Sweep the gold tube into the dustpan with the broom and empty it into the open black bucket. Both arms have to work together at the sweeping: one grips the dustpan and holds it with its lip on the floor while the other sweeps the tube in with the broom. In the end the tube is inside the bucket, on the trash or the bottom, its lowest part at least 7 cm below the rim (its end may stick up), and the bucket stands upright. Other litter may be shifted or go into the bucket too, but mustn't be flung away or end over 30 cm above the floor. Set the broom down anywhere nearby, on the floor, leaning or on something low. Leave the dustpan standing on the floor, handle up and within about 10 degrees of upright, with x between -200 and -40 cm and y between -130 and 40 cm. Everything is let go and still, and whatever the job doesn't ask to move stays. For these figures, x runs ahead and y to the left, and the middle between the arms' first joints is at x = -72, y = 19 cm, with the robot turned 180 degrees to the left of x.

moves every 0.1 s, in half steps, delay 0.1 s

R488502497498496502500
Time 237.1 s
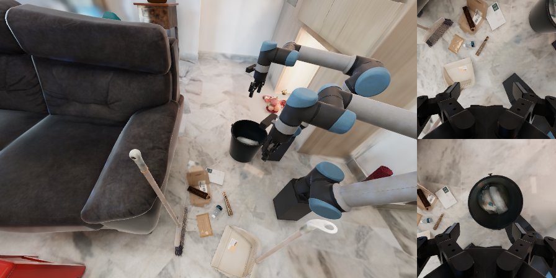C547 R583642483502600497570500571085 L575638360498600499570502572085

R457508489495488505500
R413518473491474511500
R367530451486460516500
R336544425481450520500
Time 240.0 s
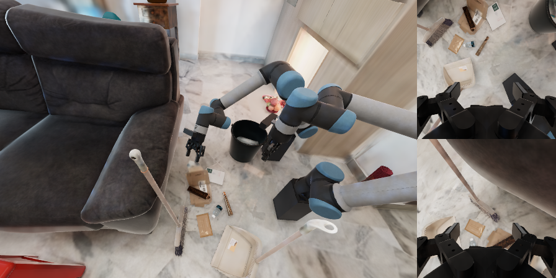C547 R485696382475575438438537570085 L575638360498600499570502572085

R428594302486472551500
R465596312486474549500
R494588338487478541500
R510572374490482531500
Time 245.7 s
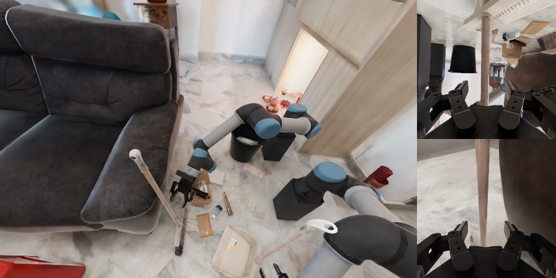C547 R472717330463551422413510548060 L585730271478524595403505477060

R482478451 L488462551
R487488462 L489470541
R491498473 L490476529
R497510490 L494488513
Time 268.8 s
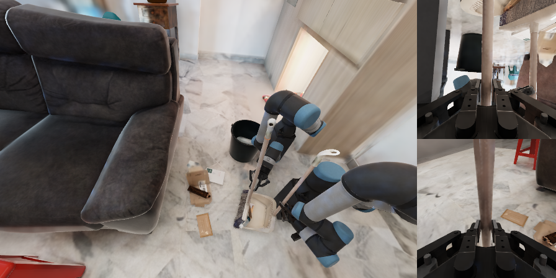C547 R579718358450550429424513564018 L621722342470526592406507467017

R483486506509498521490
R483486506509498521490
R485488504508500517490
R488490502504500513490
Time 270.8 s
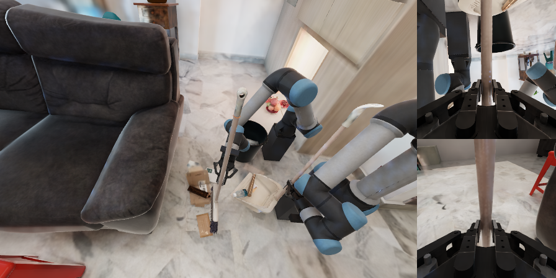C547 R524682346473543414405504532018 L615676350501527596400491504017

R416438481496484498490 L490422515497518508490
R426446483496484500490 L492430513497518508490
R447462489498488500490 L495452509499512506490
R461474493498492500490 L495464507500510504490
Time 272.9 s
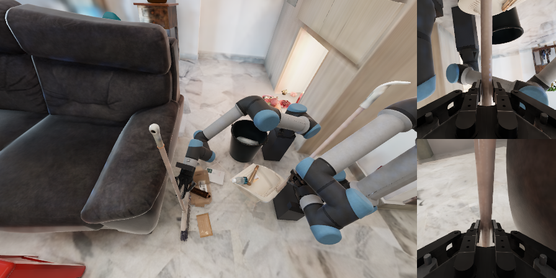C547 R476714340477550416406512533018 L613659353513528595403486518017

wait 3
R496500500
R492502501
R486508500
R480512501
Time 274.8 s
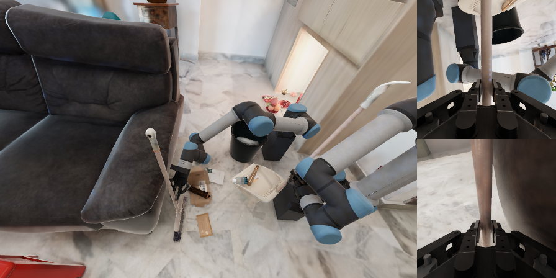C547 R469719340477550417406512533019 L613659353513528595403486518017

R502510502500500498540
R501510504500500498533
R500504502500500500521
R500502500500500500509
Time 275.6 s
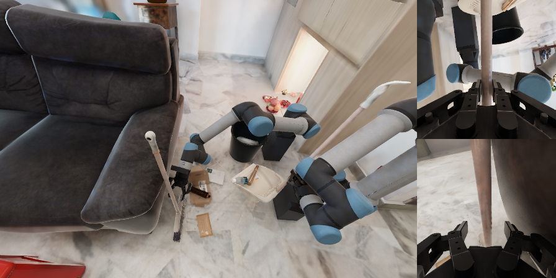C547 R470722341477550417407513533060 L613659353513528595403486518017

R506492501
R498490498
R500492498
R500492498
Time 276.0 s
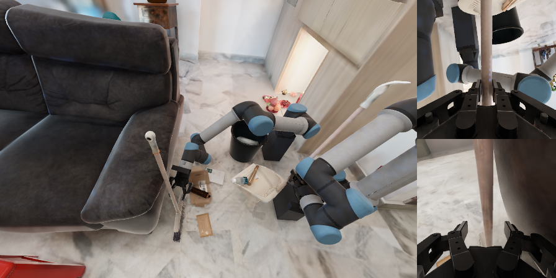C547 R471721341477550417407513533060 L613659353513528595403486518017

R501488504
R503484510
R505472525
R508464535
R510454548
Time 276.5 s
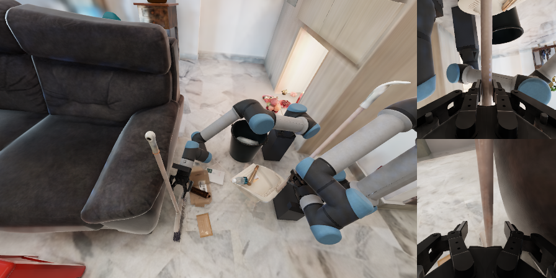C547 R472719344477550417407513533060 L613659353513528595403486518017

R511448554
R509450554
R508454547
R506466533
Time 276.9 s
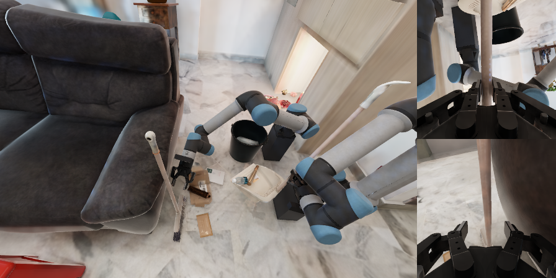C547 R474712353477550417407513533060 L613659353513528595403486518017

R505472523
R502484512
R501490506
R500494502
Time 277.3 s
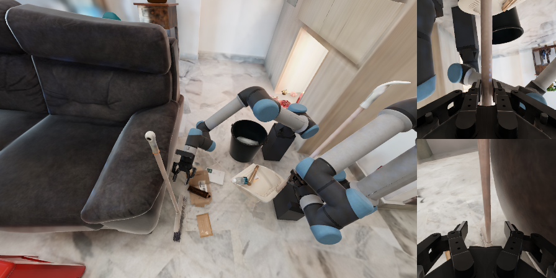C547 R475708357477550417407512533060 L613659353513528595403486518017

R498494500
R498494500
R500496500
hold
R499494512
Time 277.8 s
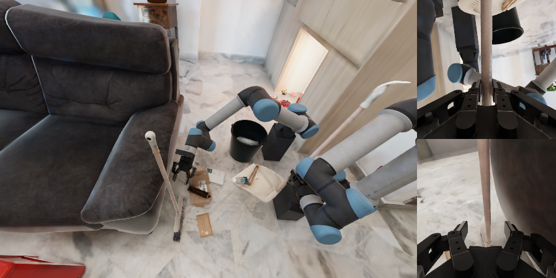C547 R475708357477550417407512533060 L613659353513528595403486518017

R493480543502504500500
R491462592504508502500
R493444638508514503500
R502432676509516505500
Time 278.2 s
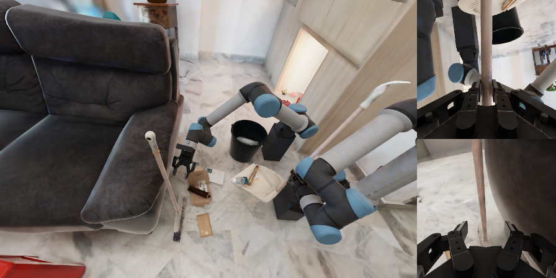C547 R473703368474551418408511536060 L613659353513528595403486518017

R517426700510518503500
R540424715510520503500
R562428713512522503500
R585436704512522503500
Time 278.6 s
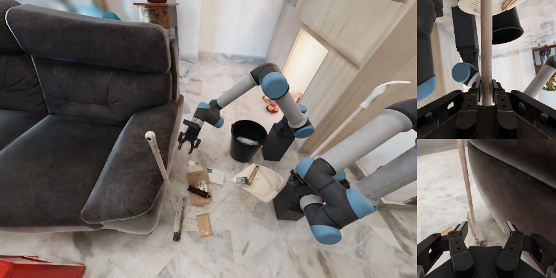C547 R478690404464555425412507548060 L613659353513528595403486518017

R600448684512520501500
R609460661510518499500
R607470630510516499500
R598482601508512501500
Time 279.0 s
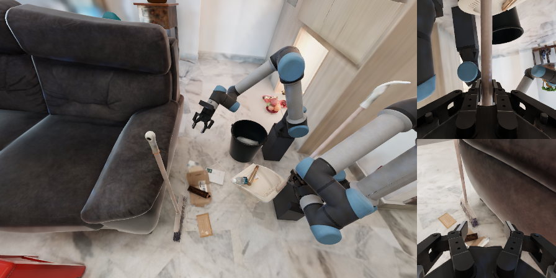C547 R496681437454560434419502559060 L613659353513528595403486518017

R578490570506510501500
R549496542504506500500
R522500519
R505502505
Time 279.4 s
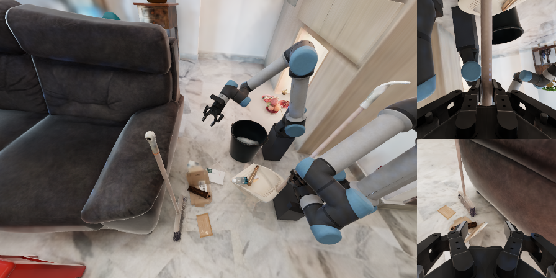C547 R509679449450562439422500563060 L613659353513528595403486518017

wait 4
L496498503500502500490
L486494512500510502490
L470490527500520502490
L456486543500532504490
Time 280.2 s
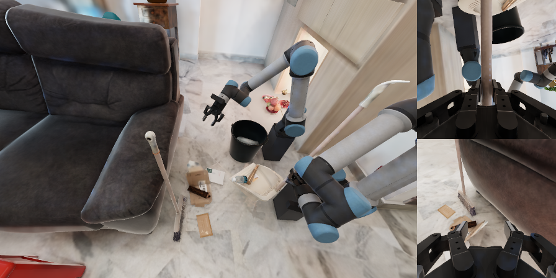C547 R509679450450562440423500563060 L612659355516529594403485521017

L446484562501540504490
L441482581501548506490
L443482600503552504490
L449482619501556504490
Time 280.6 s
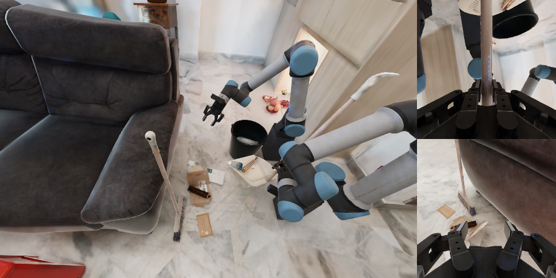C547 R509679450450562440423500563060 L602656367539529587413482545017

L461484630503556504490
L475484638503556506490
L489488638503552504490
L502490629504546502490
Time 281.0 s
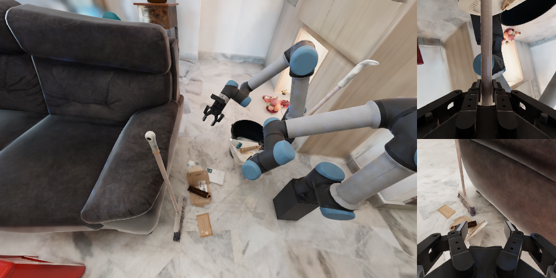C547 R509679450450562439423500563060 L596652390567530569435478573017

L512492612502538502490
L513494586502530502490
L509498554502520502490
L503500523502508500490
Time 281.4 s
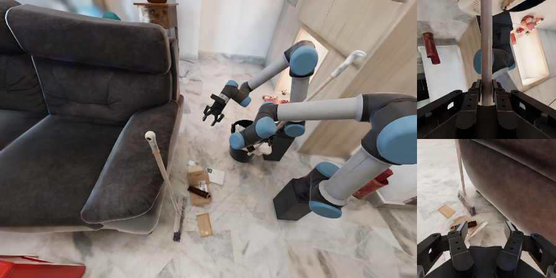C547 R509679449450562439422500563060 L597651410580530552454476585017

L501502504
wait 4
L498498504498500498490
L490494513492502497490
L482486528485502494490
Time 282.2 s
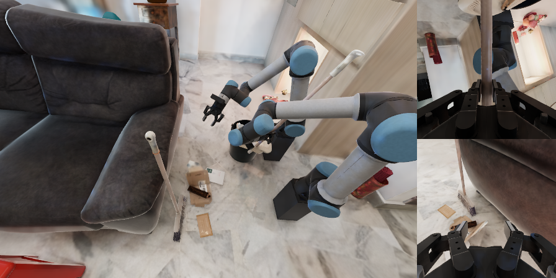C547 R509679449450562439422500563060 L598650412581530550456476586017

L472478543479504493490
L469472557473504491490
L465466568467504490490
L466462580461504489490
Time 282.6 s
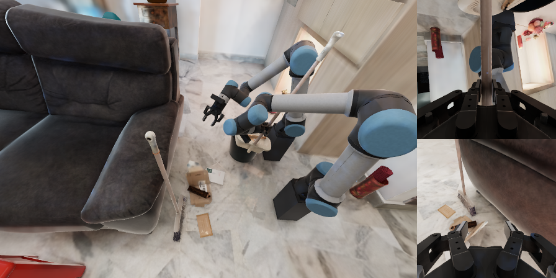C547 R509679449450562439422500563060 L593646420584532544457491590017

L467460589459502491490
L470460595457502493490
L477458600454502494490
L483458601454502494490
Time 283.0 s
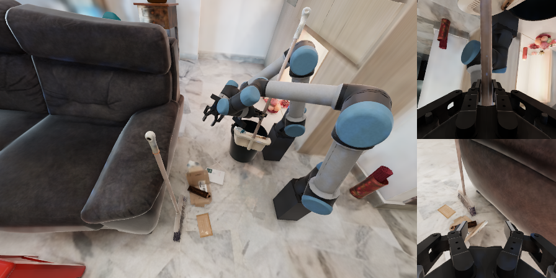C547 R509679449450562439422500563060 L587639436586538534458517589017

L490460599456500495490
L494464592460500497490
L501468587464500499490
L505474575468500500490
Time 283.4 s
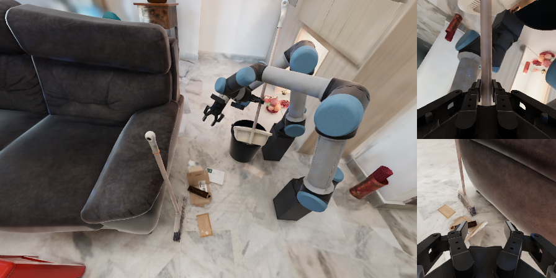C547 R509679449450562439422500563060 L585631454587543523459541581017

L508478564474498501490
L506484547480498499490
L504490529488498500490
L502498512494500499490
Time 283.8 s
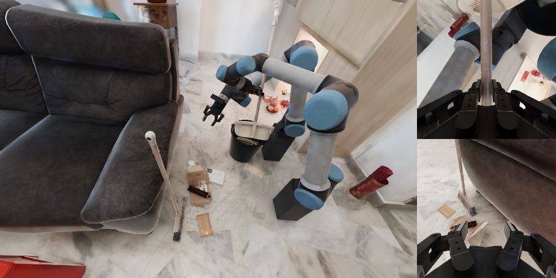C547 R509679449450562439422500563060 L586627464587546517458553573017

hold
hold
hold
hold
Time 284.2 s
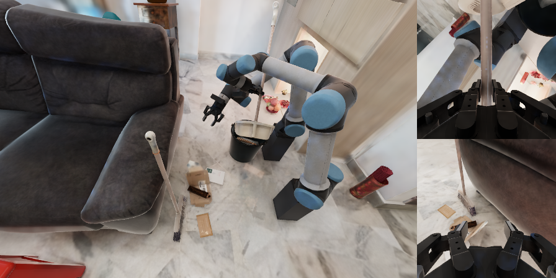C547 R509679449450562439422500563060 L586627465587546516458554573017

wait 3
L490516468501506504490
L469548397505518511490
L453572331508530515490
L460562338509528511490
L481530411505514505490
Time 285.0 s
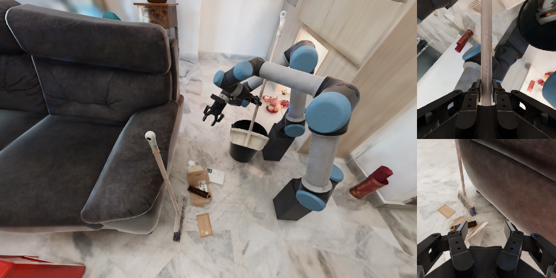C547 R509679449450562439422500563060 L581636446586551506464550579017

L495506473
L500496496
L500496496
L500498496
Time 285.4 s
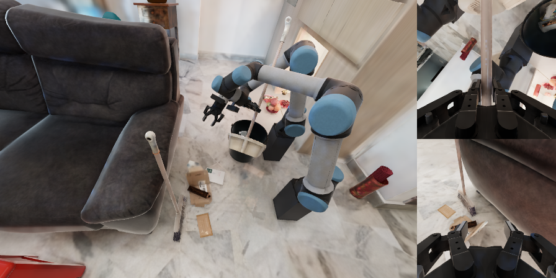C547 R509679449450562439422500563060 L579639440585552504467548581017

hold
L495514495
L482558486509496495490
L468620468517492490490
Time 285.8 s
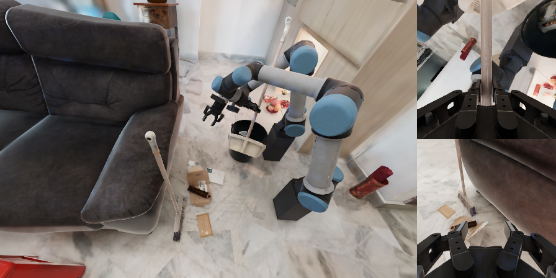C547 R509679449450562439422500563060 L579640439585552505466548581017

L461678445528488485490
L470716422536484484490
L488734400542480485490
L517734383544476487490
